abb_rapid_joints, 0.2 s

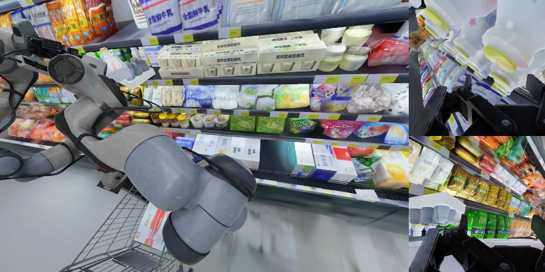R joints 46 -51 24 -134 10 140 13, 125 92 128, 45 67 -59, -82 57 4, 88. L joints 0 -63 6 -127 -57 93 14, 222 189 246, 31 -86 -39, 55 50 -67, 79. Camera -230 -561 442, 55 34 -76, 33 -93 -18
T_ROB_R: MoveAbsJ [46.0,-51.0,23.6,-134.5,9.9,140.3,12.6], vmax, fine, tool0;
T_ROB_R: g_MoveTo 88.0;
T_ROB_L: MoveAbsJ [-0.4,-63.4,5.9,-126.9,-56.8,92.9,13.5], vmax, fine, tool0;
T_ROB_L: g_MoveTo 78.6;

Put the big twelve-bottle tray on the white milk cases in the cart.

T_ROB_R: MoveAbsJ [42.0,-55.8,29.4,-136.5,7.9,140.4,19.6], vmax, fine, tool0;
T_ROB_R: g_MoveTo 87.6;
T_ROB_L: MoveAbsJ [-2.8,-68.9,3.8,-130.8,-58.0,87.0,9.3], vmax, fine, tool0;
T_ROB_L: g_MoveTo 78.1;
